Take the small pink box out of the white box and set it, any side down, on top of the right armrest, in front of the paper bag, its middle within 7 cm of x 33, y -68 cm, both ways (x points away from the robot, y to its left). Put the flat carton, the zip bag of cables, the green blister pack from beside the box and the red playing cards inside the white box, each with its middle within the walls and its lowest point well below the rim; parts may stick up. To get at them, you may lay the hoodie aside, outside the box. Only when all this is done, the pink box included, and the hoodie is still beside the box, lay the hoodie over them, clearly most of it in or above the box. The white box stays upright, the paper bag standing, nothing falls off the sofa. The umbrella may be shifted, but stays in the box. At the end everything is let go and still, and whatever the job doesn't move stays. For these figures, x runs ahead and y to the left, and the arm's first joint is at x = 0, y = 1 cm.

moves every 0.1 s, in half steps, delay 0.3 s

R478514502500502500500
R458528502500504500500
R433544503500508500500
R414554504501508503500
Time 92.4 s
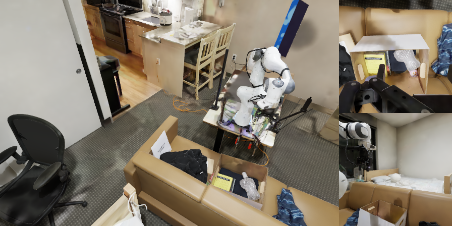C542 R678759501507600499586494449088e703683618

R406560506501506503500
R427546504
R429544505501504503500
R426544506500504504500
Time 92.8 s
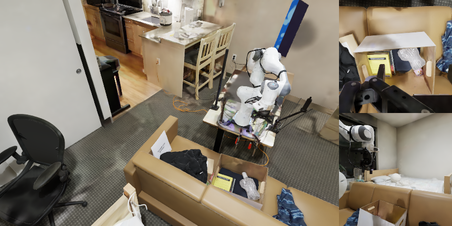C542 R671765501507600499583494445088e702682616

R417550508500504504500
R431540506
R428544507501504503500
R425546505501504503500
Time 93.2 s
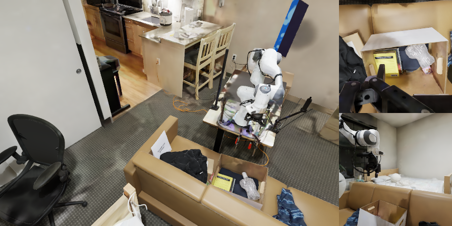C542 R661772502506600499581494442088e700681612

R415552507501504503500
R431542506
R428544507501504503500
R426546506
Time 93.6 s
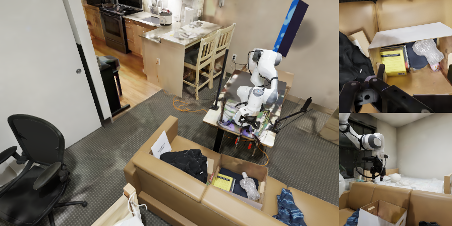C542 R651778502506600499579495439088e698680607

R417550508500504504500
R433542507
R428544507501504503500
R424546507501504503500
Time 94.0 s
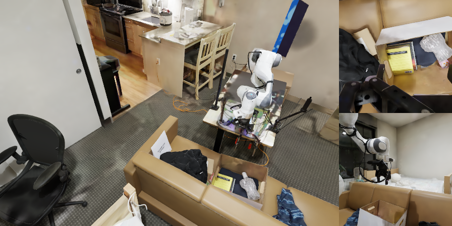C542 R641785503505600499576495436088e695679602

R415550507501504503500
R429538505
R426540503504502502500
R420542501503504504500
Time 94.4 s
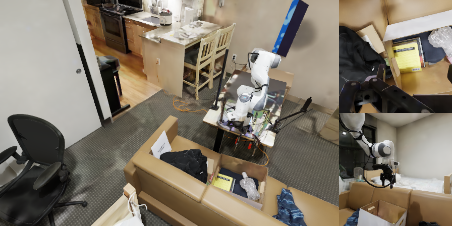C542 R632792504505600498574495433088e690678596

R411546500501504503500
R426538499
R422540502502502501500
R419542500504504502500
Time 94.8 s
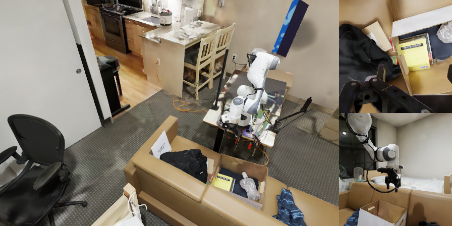C542 R623798504504600498571496430088e685678590

R411548500503504504500
R426538499
R423542500501502503500
R418544501502504501500
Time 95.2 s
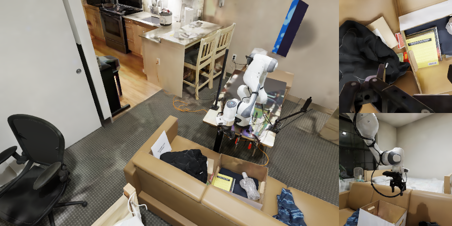C542 R613805505504600498569496427088e679679583

R410548502502504501500
R427540502
R424544498502504501500
R422546497499504502500
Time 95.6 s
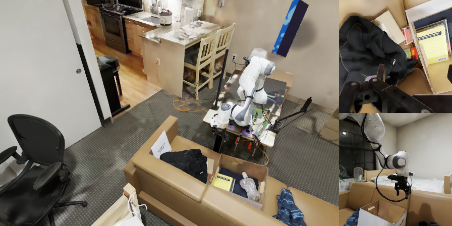C542 R603811506503600499566497425088e672681576

R413550497499506502500
R428540498
R427544497498504499500
R424546494498506499500
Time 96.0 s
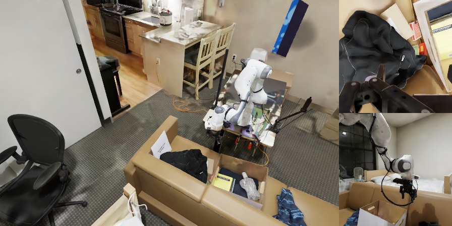C542 R593818506502600500564499423088e666684570

R414550495498506499500
R430542495
R426546494498504499500
R424548494497506501500
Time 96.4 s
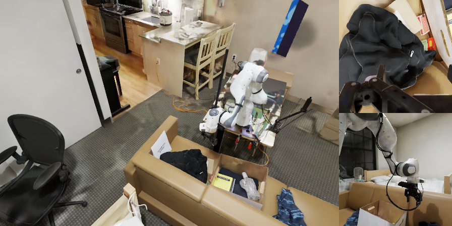C542 R583824507501600501561500421088e659688565

R415554493497508501500
R430544495
R428550495498506499500
R426554494498506499500
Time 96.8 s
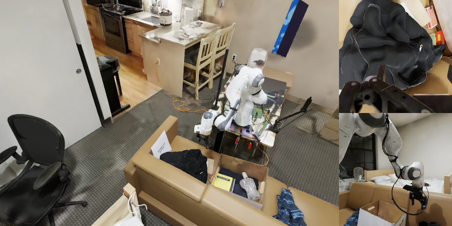C542 R574830508501600501558500419088e652694560

R420560493497506501500
R433550494
R435558495496504500500
R433564494496504500500
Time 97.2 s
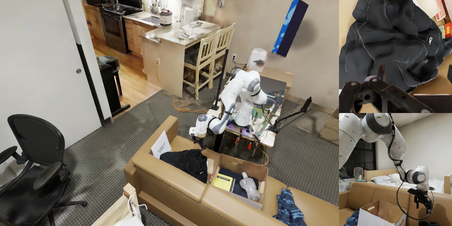C542 R565837508501600502554501416088e645700556

R429572494496506500500
R441558491
R445566489
R448572486
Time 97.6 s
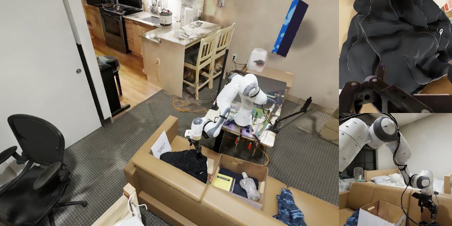C542 R556846509500600502552501414088e638708553

R447582485
R457568486
R462576486
R467582485
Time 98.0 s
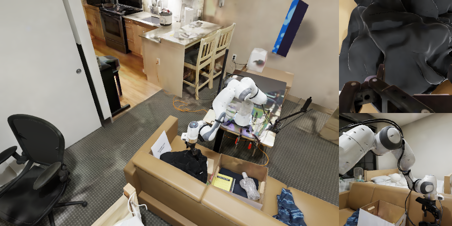C542 R549855509500600502550502413088e632717550

R469586481
R475574482
R475568482
R477558483
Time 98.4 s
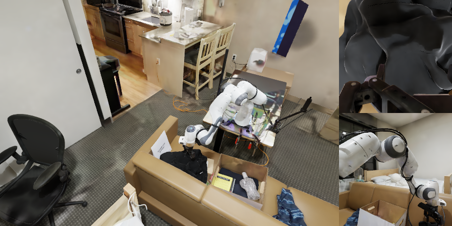C542 R545866509500600503550502413088e627726548

R479550484
R481542485
R484536487
R486530488
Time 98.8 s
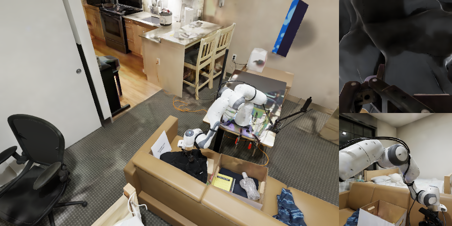C542 R543876508500600503550502414088e624735547

R488526489
R488524489
R488524489
R490524490
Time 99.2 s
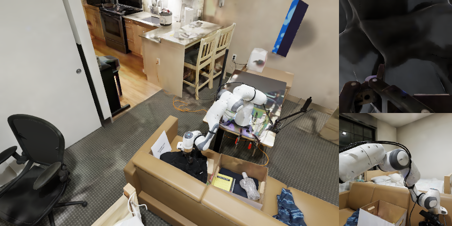C542 R542881508500600503550502414088e623740546

R491520491
R491514491
R493508492
R493504492
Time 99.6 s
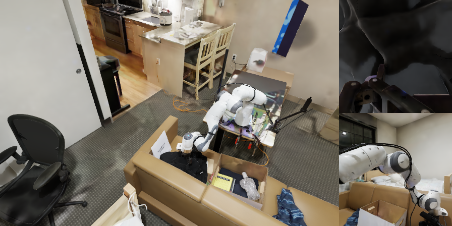C542 R541884507500600503550502414088e622743546

R496502491
R496502491
R497502494
R497504496
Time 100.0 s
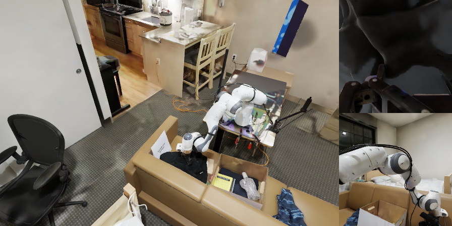C542 R541885507500600502550502414088e622744546

hold
hold
hold
hold
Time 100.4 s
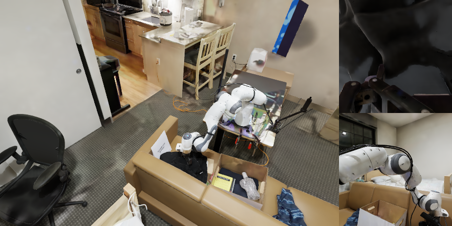C542 R540885506500600500550500414088e621745547

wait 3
R501510503
R501522503
R501538503
R500548500
R498550499
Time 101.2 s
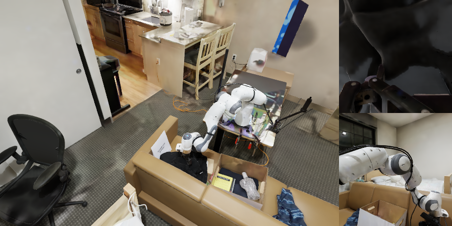C542 R540886506500600500551499414088e621746547

R496536498
R495532497
R493530496
R493532496
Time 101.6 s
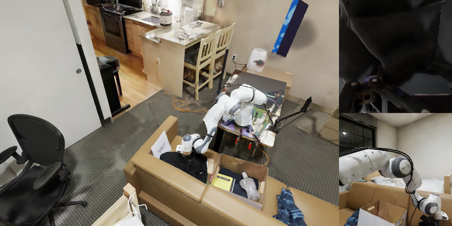C542 R541891507501600500551500414088e620749547

R495532497
R496534495
R496534495
R496532495
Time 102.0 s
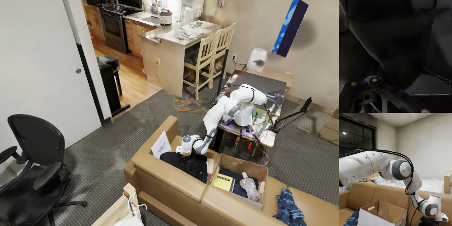C542 R541894507501600500551500414088e620752547

R496526495
R496520495
R496516495
R497514496
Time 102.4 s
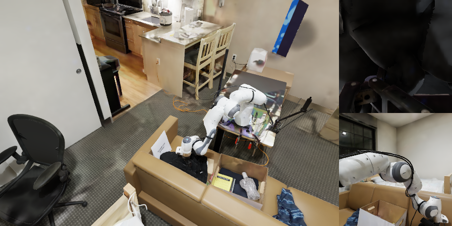C542 R541897507501600500551500414088e620755547

R497514496
R497514496
R497514496
R497514496
R497514496499502502460
R497514496499502502460
R496514498500502500460
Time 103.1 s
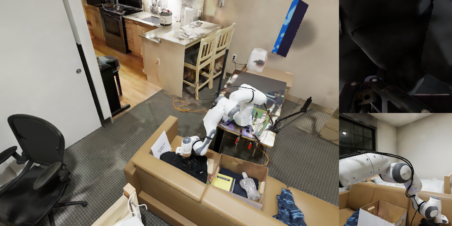C542 R541897507501600500551500414088e620756547

R492514507502502501460
R490514515504502502460
R490516510503504504460
R494518503503504504460
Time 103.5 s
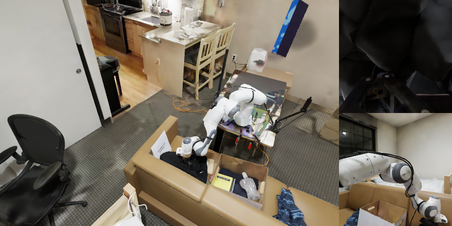C542 R542897505502600499552498415062e620756547

R496518503503504504460
R496518503503504504460
R496516503
R496516503
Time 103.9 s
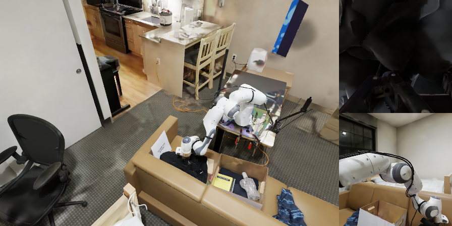C542 R541897506502600499552498415052e620755547

R496516503
R496516503
R496516503
R496516503
R496516503
R496516503
R496516503
R496516503
R496516503
R496516503
R501490507
R503464511
R513420527
R522376544
R533342565
R537366563
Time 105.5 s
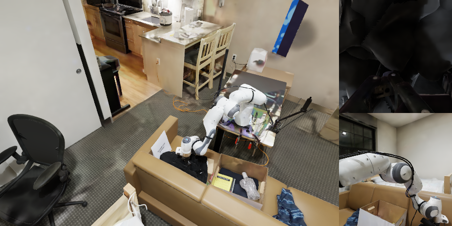C542 R541897506501600499552499415052e620754547

R551362579
R557358585
R551386570
R552370568
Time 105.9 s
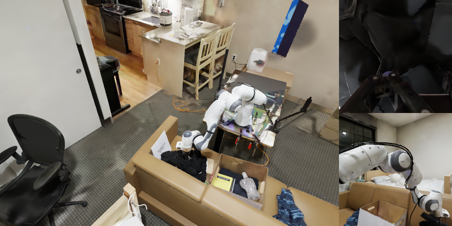C542 R541882510500600499551499414052e621740549

R553354567
R546378554
R549362558
R550346559
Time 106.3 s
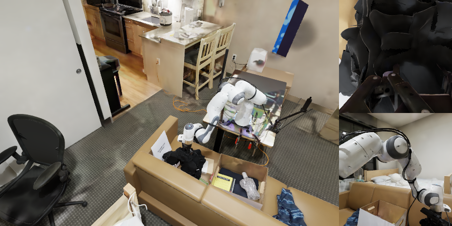C542 R544868518500600499550499414052e625725553

R544372549
R545354551
R546338550
R541368542
